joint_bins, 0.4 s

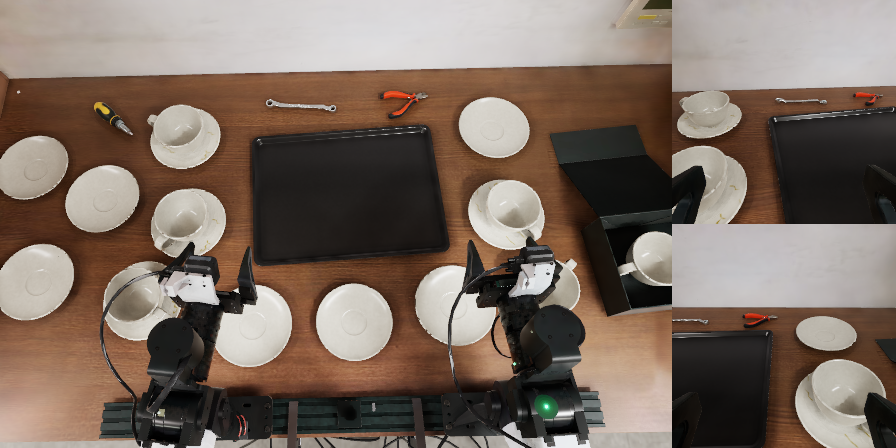R joints 3 13 9 -7 0 2, 253 -235 202, 98 5 -20, 4 -100 -3, 92. L joints -7 14 9 -4 1 -3, 252 216 211, 98 -13 -17, -12 -99 4, 92. Camera 31 24 920, 35 1 -94, -2 -100 -1

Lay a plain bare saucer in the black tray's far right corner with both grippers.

136 157 151 48 77 178 95 124 156 151 46 177 75 97
